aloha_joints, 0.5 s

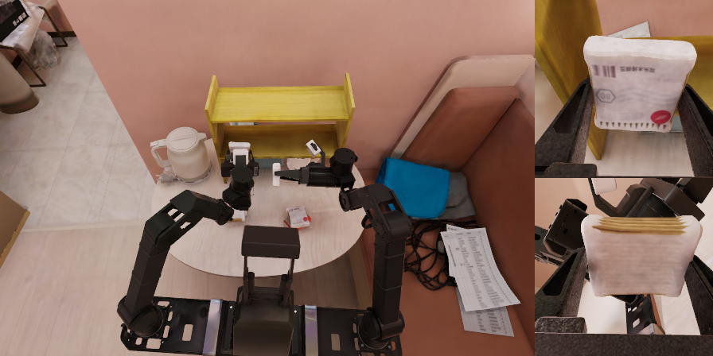R joints 19 113 -54 -62 71 57, 352 -43 248, 2 100 0, 51 -1 -86, 73. L joints -41 119 -60 -53 49 -3, 462 84 212, 99 13 -10, 12 -99 -9, 63. Camera -182 -47 1010, 57 4 -82, 4 -100 -2
[-0.722, 2.081, -1.054, -0.928, 0.854, -0.044, 0.64, 0.323, 1.975, -0.937, -1.077, 1.241, 0.988, 0.74]

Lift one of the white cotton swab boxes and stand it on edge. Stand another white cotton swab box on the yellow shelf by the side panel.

[-0.722, 2.154, -1.061, -1.147, 0.887, -0.030, 0.23, 0.326, 1.978, -0.934, -1.077, 1.236, 0.992, 0.32]
